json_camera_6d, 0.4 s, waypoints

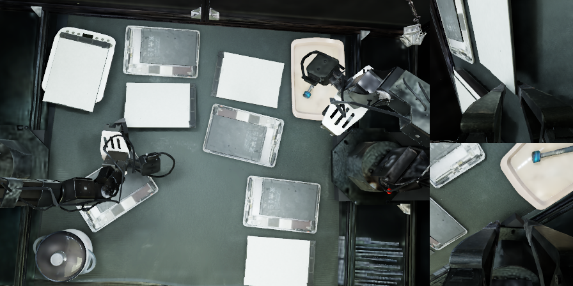R 269 -71 698, -5 7 100, 65 -76 8, 26. L -239 -51 800, 6 -71 70, -12 69 71, 10. Camera 840, 6 -7 -100
{"right": {"position": [0.269, -0.071, 0.698], "rotation": [-0.760, -0.649, 0.007, 0.648, -0.757, 0.084], "gripper": 0.026}, "left": {"position": [-0.239, -0.051, 0.800], "rotation": [0.991, 0.126, 0.038, -0.115, 0.693, 0.711], "gripper": 0.010}}

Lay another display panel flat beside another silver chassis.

{"right": {"position": [0.269, -0.071, 0.699], "rotation": [-0.760, -0.649, 0.008, 0.648, -0.757, 0.084], "gripper": 0.027}, "left": {"position": [-0.240, -0.048, 0.808], "rotation": [0.991, 0.127, 0.043, -0.123, 0.730, 0.672], "gripper": 0.005}}
